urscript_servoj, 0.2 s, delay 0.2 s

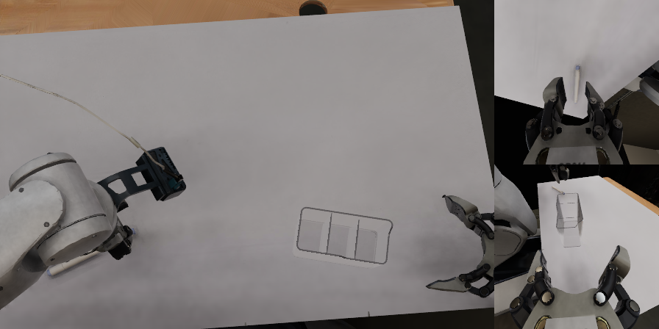R joints -142 -31 107 -104 -80 -54 -36, 249 -248 89, 32 91 -26, 95 -33 0, 101. L joints 62 -42 -37 -118 39 -10 -87, 310 193 64, 6 -6 -100, -89 -45 -3, 37. Camera 167 19 921, 25 -2 -97, -8 -100 0
servoj([-2.4723, -0.5380, 1.8731, -1.8129, -1.3988, -0.9377, -0.6198]) # right
rq_move(51) # right
servoj([1.0864, -0.7355, -0.6412, -2.0621, 0.6737, -0.1694, -1.5215]) # left
rq_move(181) # left

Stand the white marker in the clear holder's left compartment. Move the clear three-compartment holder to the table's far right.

servoj([-2.2489, -0.4316, 1.5650, -1.6999, -1.4776, -0.8690, -0.7576]) # right
rq_move(52) # right
servoj([1.0014, -0.7919, -0.5083, -1.9448, 0.6696, -0.2186, -1.5233]) # left
rq_move(184) # left
